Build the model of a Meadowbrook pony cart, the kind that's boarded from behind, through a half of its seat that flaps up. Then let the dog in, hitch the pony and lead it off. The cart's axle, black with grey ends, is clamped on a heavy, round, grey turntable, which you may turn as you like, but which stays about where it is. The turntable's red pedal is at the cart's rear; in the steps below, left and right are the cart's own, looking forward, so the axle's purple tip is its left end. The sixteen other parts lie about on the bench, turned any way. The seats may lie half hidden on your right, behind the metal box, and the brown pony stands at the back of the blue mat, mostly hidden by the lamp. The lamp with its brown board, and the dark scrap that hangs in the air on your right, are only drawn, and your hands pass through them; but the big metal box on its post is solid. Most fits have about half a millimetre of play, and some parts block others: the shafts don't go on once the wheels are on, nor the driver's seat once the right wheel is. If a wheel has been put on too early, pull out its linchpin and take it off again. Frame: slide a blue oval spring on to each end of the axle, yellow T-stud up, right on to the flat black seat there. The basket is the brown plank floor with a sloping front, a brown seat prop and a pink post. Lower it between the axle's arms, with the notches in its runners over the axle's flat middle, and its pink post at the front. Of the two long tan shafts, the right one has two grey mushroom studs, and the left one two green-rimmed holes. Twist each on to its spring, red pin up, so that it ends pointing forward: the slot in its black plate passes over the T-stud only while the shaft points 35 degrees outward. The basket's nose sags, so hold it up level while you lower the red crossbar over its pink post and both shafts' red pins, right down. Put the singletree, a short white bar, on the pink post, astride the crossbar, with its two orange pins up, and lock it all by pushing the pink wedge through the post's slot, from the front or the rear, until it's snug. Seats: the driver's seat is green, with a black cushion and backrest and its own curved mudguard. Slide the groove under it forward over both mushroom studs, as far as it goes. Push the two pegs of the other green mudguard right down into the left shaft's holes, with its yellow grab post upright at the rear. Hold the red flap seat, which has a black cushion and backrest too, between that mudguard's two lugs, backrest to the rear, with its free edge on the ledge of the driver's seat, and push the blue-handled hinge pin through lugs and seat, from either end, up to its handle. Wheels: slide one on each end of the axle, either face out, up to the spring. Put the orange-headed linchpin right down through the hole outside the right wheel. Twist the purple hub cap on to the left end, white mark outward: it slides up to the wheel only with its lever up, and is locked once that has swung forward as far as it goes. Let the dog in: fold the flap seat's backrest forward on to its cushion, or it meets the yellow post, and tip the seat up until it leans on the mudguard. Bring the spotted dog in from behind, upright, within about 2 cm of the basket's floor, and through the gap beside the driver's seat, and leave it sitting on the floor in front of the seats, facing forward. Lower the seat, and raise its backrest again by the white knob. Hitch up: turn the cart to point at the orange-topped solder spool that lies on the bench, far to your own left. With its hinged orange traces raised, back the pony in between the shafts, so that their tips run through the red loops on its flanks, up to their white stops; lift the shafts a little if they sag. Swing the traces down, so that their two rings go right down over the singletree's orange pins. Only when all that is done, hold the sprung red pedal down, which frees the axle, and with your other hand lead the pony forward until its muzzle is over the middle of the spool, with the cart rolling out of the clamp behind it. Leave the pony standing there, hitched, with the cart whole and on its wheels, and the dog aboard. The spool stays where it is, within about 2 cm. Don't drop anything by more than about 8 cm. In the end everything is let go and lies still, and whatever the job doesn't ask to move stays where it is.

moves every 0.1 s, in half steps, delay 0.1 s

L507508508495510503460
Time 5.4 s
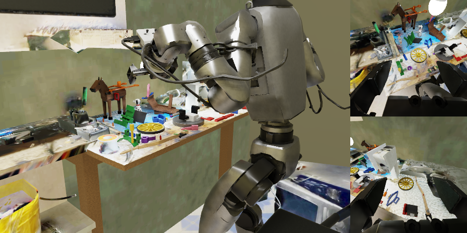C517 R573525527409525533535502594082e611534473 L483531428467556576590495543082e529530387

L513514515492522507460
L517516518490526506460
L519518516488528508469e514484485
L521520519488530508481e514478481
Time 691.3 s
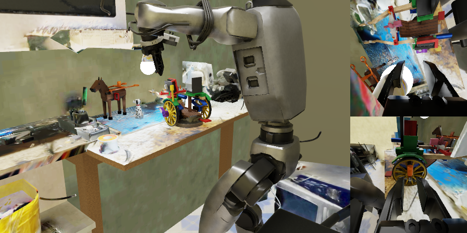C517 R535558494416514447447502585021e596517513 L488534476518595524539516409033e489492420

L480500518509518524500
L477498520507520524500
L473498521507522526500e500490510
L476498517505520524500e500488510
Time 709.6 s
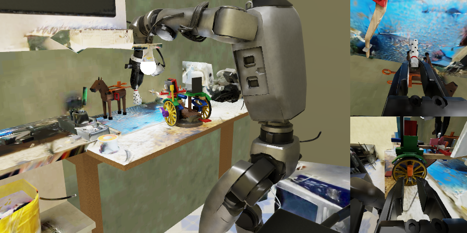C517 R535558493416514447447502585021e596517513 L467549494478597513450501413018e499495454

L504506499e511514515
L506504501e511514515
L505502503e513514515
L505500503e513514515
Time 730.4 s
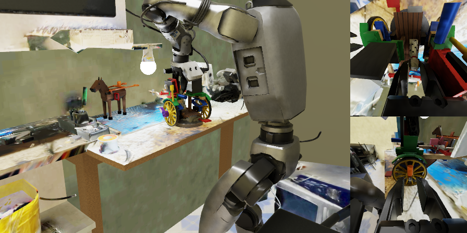C517 R535558493416514447447502585020e596517513 L506551482498598522414509449018e492483436

L495498513500498502490
L493496513
L493496513501498504490
L493496513
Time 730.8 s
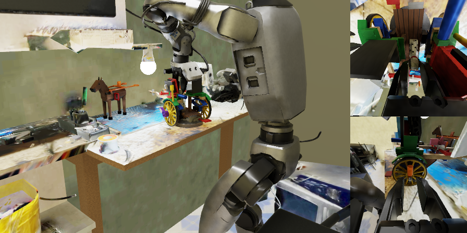C517 R535558493416514447447502585020e596517513 L506552484497598521414508449018e492483438

L496496511
L494496511500496502490
L494496511499498504490
L496498511499498504490
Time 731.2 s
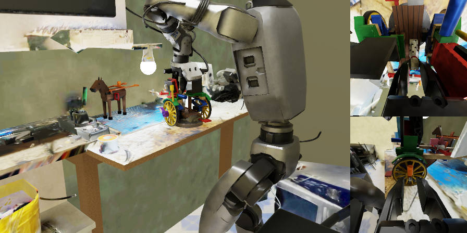C517 R535558493416514447447502585020e596517513 L506552484495598520414506450018e493484439

L496498511499498504490
L494498511499496506490
L493498513499496506490
L494498511e501508506
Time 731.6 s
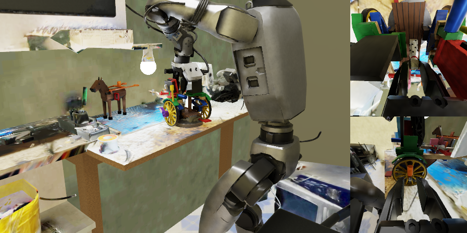C517 R535558493416514447447502585020e596517513 L506553486492598518413503450018e493484441

L494496509e498508502
L494492507
L494492507
L494492507
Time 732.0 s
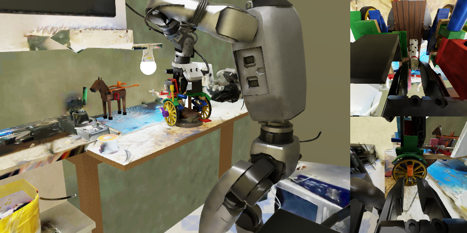C517 R535558493416514447447502585020e596517513 L506553486492598517414502449018e493485442

L495494505
L495494505
L495494505
L495494505
L495494505
L495494505
L495494505
L497496503
L497496503
L497496503
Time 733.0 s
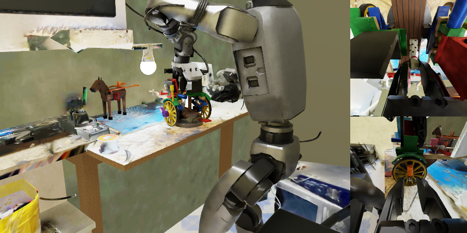C517 R535558493416514447447502585020e596517513 L505553487492598518414502449018e493485442

L500496502
L500498502
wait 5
L499498504
L497498505
L496498507
L497500505
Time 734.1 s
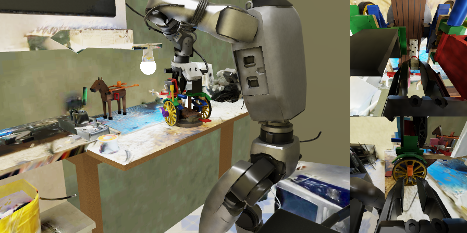C517 R535558493416514447447502585020e596517513 L504552487491598518414502448018e493485442

L497504505
L499504504
L500504502
hold
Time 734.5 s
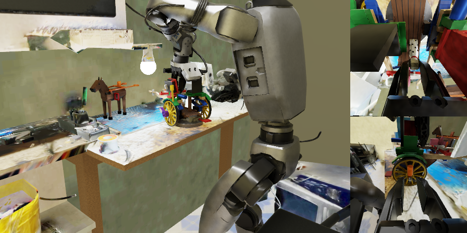C517 R535558493416514447447502585020e596517513 L504552488491598519414502449018e494485442

hold
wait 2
L500502498
L503502497
L503502497500500502514
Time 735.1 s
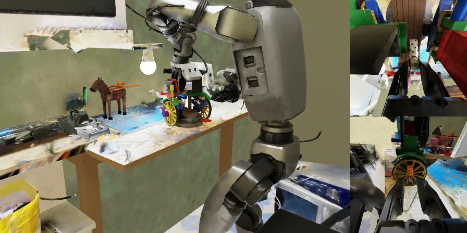C517 R535558493416514447447502585020e596517513 L504553488491598519415502448018e494485443

L503502495500502502508
L501500496500502502506
L501500496
hold
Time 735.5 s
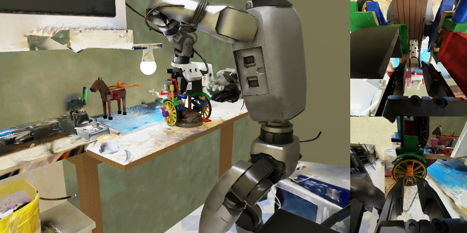C517 R535558493416514447447502585020e596517513 L505553488491598519414502449026e494485442

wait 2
L499488496
L501476494
L503468495
L507472495
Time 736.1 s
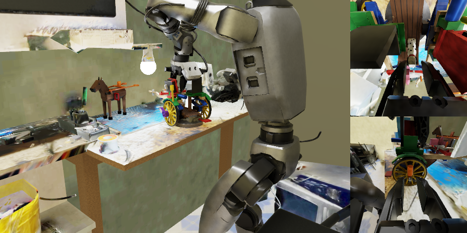C517 R535558493416514447447502585020e596517513 L504551487489598519414501449026e494484441

L507472495
L505468495
L507464495
L507472495
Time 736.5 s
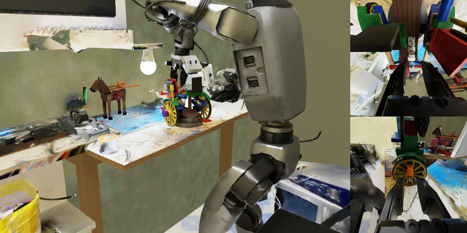C517 R535558493416514447447502585020e596517513 L504545486489598519414501449026e494481439

L507472495
L507470495
L507464495
L507470497
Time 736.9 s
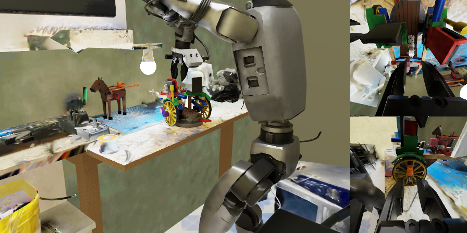C517 R535558493416514447447502585020e596517513 L505541486489598519414500449026e494478438

L504484499
L504494499
L502496502
L502496502
